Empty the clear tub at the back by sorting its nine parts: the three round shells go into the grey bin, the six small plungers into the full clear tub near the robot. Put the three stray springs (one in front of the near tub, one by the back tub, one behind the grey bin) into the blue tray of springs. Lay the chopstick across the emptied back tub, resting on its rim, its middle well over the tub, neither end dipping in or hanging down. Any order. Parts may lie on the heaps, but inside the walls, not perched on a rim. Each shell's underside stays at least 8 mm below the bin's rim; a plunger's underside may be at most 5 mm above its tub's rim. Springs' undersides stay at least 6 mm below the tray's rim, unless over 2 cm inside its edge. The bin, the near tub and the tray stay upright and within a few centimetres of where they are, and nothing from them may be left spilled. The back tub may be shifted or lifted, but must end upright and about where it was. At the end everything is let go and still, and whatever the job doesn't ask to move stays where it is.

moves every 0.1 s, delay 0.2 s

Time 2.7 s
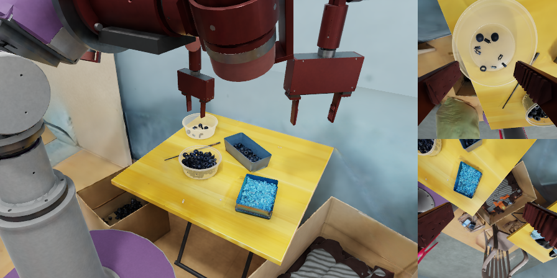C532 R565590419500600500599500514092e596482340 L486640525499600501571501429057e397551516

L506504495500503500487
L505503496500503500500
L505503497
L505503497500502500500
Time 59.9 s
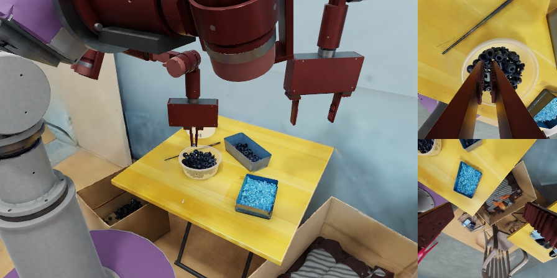C532 R565590419500600500599500514092e596482340 L485643465499600501600501492007e403562504

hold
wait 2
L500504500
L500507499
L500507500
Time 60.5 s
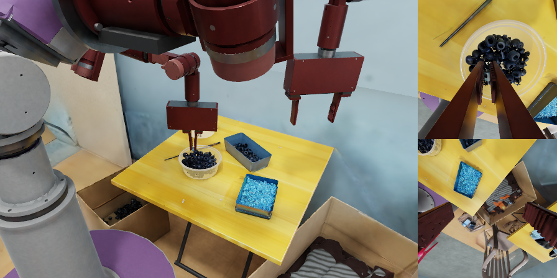C532 R565590419500600500599500514092e596482340 L485643466499600501600501493007e403563502

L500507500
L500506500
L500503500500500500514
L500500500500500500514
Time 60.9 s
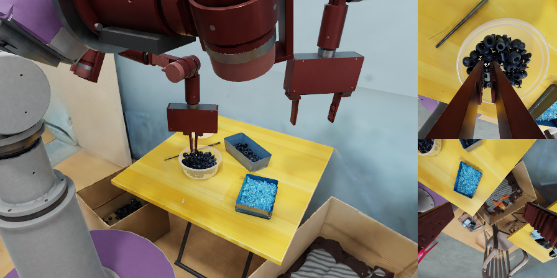C532 R565590419500600500599500514092e596482340 L486646466499600501600501493007e403563502

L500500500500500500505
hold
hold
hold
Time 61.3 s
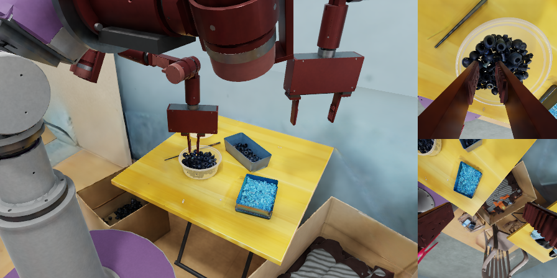C532 R565590419500600500599500514092e596482340 L486646466499600501600501493020e403563502

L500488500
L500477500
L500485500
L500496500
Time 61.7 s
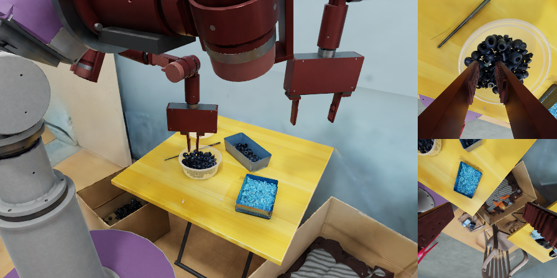C532 R565590419500600500599500514092e596482340 L485642466499600501600501493020e403563502

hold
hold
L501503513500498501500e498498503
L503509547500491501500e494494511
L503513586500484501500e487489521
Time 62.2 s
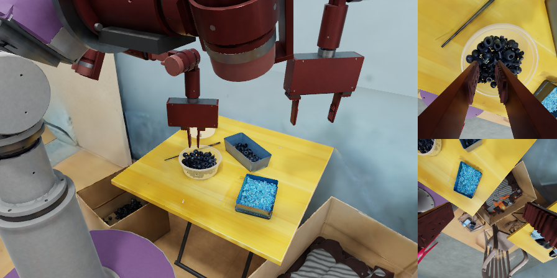C532 R565590419500600500599500514092e596482340 L486641468499600500600501494020e402561505

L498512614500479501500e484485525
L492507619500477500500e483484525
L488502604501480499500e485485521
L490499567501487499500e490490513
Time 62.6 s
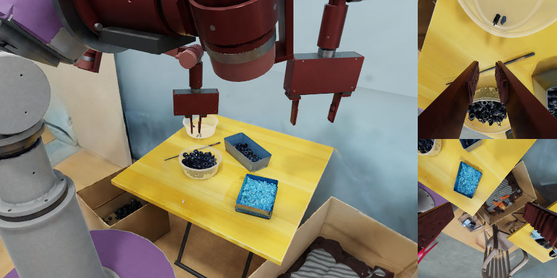C532 R565590419500600500599500514092e596482340 L485646511497600500598503522020e398557512

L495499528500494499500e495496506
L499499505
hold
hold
